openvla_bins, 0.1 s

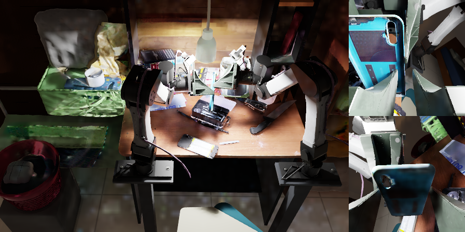R 164 -129 1287, -100 -7 1, 1 -6 100, 78. L 143 -98 1250, 100 -6 1, 1 5 -100, 24. Camera 1033, 0 -70 -72

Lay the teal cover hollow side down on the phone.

128 128 128 128 128 128 196 124 129 128 128 128 128 71
